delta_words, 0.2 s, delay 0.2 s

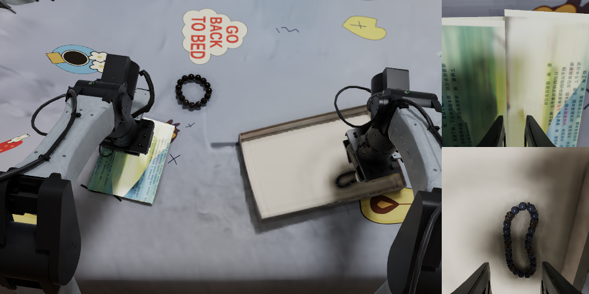R 277 795 328, 0 100 3, 26 3 -97, 38. L -175 806 382, 3 99 16, 98 1 -20, 17. Camera 873, 0 91 43, 100 0 0

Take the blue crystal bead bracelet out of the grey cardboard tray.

R down 28 near 3 tipnear 3 open 1 L down 11 tipnear 1 close 1
